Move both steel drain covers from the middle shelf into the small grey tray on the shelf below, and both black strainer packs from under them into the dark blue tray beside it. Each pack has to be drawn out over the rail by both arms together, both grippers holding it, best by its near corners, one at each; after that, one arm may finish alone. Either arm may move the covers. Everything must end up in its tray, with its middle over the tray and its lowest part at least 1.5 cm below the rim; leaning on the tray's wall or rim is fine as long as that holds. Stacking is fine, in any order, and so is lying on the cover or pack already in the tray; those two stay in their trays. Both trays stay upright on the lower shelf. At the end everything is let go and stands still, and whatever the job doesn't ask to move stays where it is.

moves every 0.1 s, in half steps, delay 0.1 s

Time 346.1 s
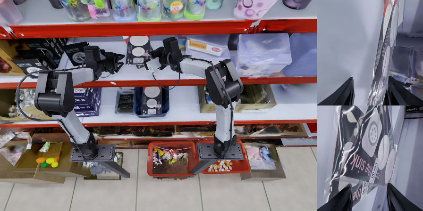C561 R483665426437547562467412533044 L445668427560540569526408531044

R520492514502508498500 L496498487
R518492513504508499500 L496498487
R518490513504508499500 L496498487
R516492511502508498500 L498494487
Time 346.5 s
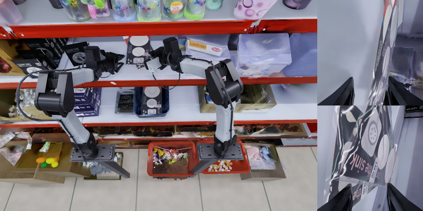C561 R484665426437546562468411533044 L445668426559540570526408531044

R514492511503508496500 L499492492
R512492510504506499500 L501494496
R507492507
R504492503
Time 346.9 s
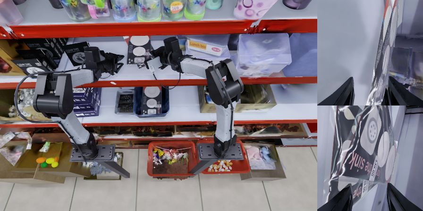C561 R486665427439547564468412534044 L445668425558540571525408532044

R500494500
R498494498
R496494497
R496494497
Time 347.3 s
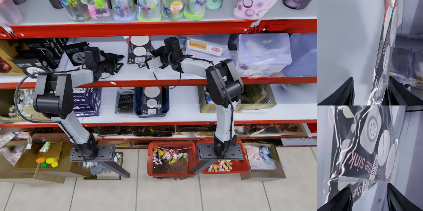C561 R486665428440547565468412534044 L445668425558540571525408532044

R496494497
R496494497
R496494497
R496494499
R496494497
R496490501 L516508503496498499500
R499484506506500503500 L530516505490496500500
R497486506 L532516504490496500500
R497488504504498503500 L521512506492498501500
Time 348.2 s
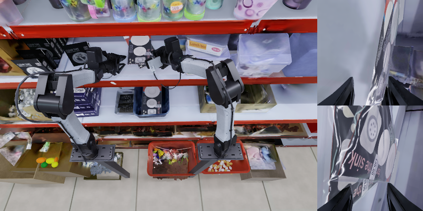C561 R487665428440546565468411534044 L449668424559541570525409533044

R487490496502496500500 L517508507496500501500
R478490488502494500500 L522508504496502501500
R467490482502492500500 L530504503498504500500
R458490474502490500500 L532502502500506500500
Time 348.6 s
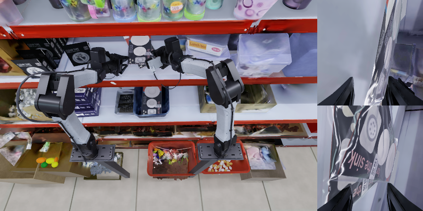C561 R487665428440546565468411534044 L452668423559542569526409533044

R456490474502488500500 L524502504
R452490471502486502500 L515502509
R454490472502486502500 L506498511501500496484
R458490474502488502500 L502494511503498494484
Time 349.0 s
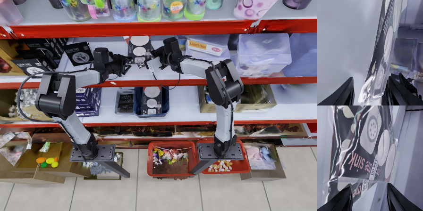C561 R486665427441546566468411533044 L456668422561542567527409532044

R467488482502490502500 L501488508504498489484
R474486487501490504500 L501486504505496485492
R494476487498494514500 L500482498506496479484
R513466484494496523500 L501476494509498473487
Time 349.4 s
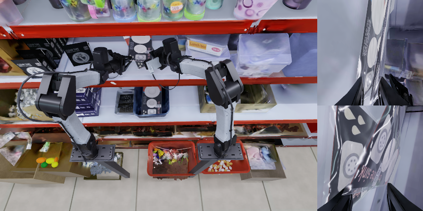C561 R485665427441546566467411533044 L457664424562533571521406526019

R518448465488508547515 L502470490509498471484
R522430457482522568515 L500486488501496470487
R508432457482524566511 L500494490498498475489
R494434466484520556500 L503488496500498480489
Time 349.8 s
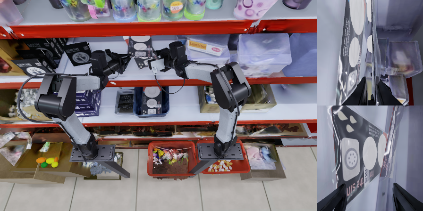C561 R490663422438538568487409539059 L457657423565516575507401515013

R485436483493512539500 L502496498496500487489
R481432491501506527500 L502502500495500493490
R477432494507500519500 L502506502
R477432494509498516500 L502504502
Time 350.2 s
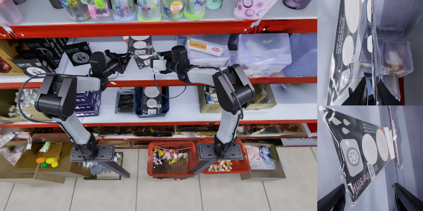C561 R492663420440536571504412548062 L457656422565512575500401515013

R475434494510496514500 L502504502
R475434494512496514500 L502504502
R478440496512496512500 L502504502
R486456500509496508500 L502504502
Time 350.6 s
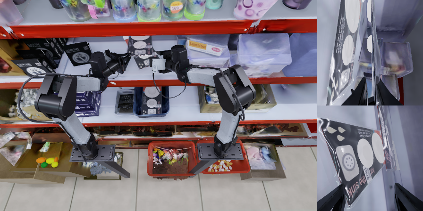C561 R491659419438533571507412547062 L457656422565512575499401516013

R491474503505498505500 L502504502
R493482503 L500504502
R495488503 L500504502
R498492502 L500504502
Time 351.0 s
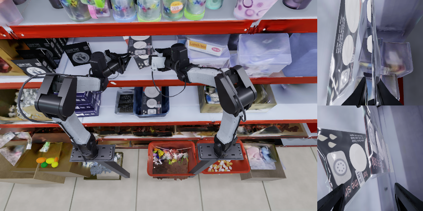C561 R490656419437530572509411545062 L457656422565512575499401516013

R498496502 L502504502
L500504502
hold
hold
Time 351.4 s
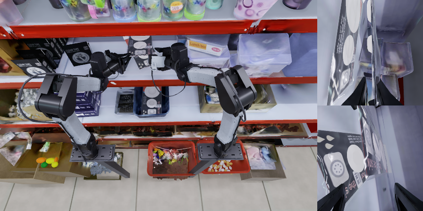C561 R490655419437529572510411544062 L457656422565512575499401516013

hold
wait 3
R495504505511496494500
R492506513524492490500
R487518518534488482500
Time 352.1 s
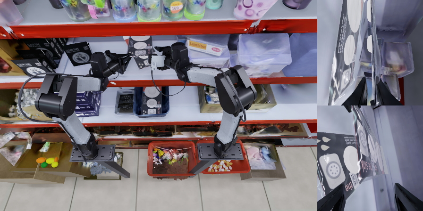C561 R489652420436524573511409539062 L458657422565512575500401517013

R486546522537486474500
R474562522531490475500
R460562519524494478500 L509496495
R451556514513496484494 L511496494
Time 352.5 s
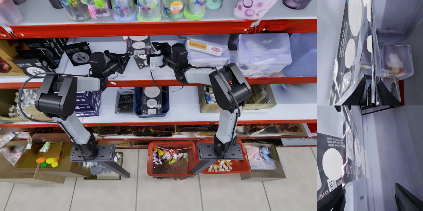C561 R486649424434510574505402517062 L456657423563512577499401517013

R440546506506496489494 L513496494502506500490
R446540495501494492479 L516496491500508498490
R451536487497490495482 L522496488500512498490
R456528484497488495460 L525496486500514498490
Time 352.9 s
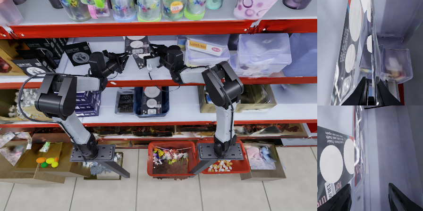C561 R484653427437509577501401512043 L454657424560512579499401516013

R456522482498486498461 L525498486500514498490
R455518480498484498480 L522500488500512500490
R454514476500482500500 L520502489500510502490
R454514476500482500500 L520502489500510502490
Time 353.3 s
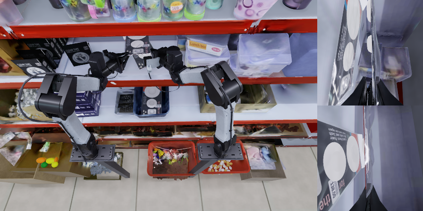C561 R484655428439510579500401513000 L455656424561511578498401516013

R454514476500482498500 L518502489500510500490
R456514476498482498500 L518502489500510500490
R456514476498482498500 L518502489500510500490
R456512476498482498500 L518502489500510500490
R456512476498482498500 L518502489500510500490
R456512476498482498500 L518502489500510500490
R456514476498482498500 L518502489500510502490
R456514476498482498500 L518502489500510500490
R456512476498482498500 L518502489500510500490
R456512476498482498500 L518502489500510500490
R456512476500482498500 L518502489500510500490
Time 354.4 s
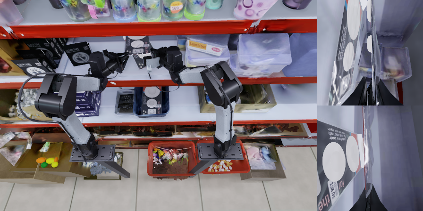C561 R484655428439510579501401513000 L455656424561511578498401516013

R456512476500482498500 L518502489500510500490
R456514476498482498500 L518502489500510500490
R456514476498482498500 L518502489500510502490
R500500500500500500500 L518502489500510502490
L518502489500510500490
R496500497 L518502489500508500490
R493502495 L516500493500506500490
R489502492 L511500494
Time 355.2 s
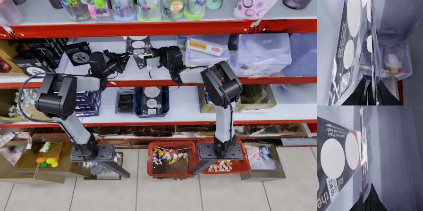C561 R485655429441510580501401513000 L456656423563512577499401516013

R487502492500494500500 L509500495
R487502492500494500500 L509500495
R493508493500494500540 L507500495
R497516493500494500540 L507502495
R495522491496492497539 L507498495
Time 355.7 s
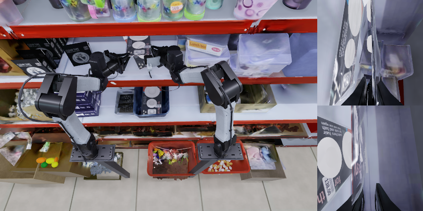C561 R486653430442507581502401511028 L456657423564513576499401517013

R490530488494492497517 L502492498
R483532483492490497508 L502492498
R475532479492488497500 L498492500
R462532473492482497500 L498494502
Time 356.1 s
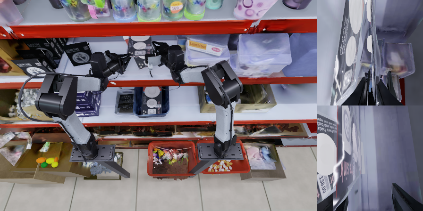C561 R487652431442506581503400509055 L457657422565513575500401517013

R449532467493478495500 L498494502
R438532461493474495500 L498494500
R429534455491470494500 L498496500
R427536453491470496500
R424536450491468496500
R426538450490470498485
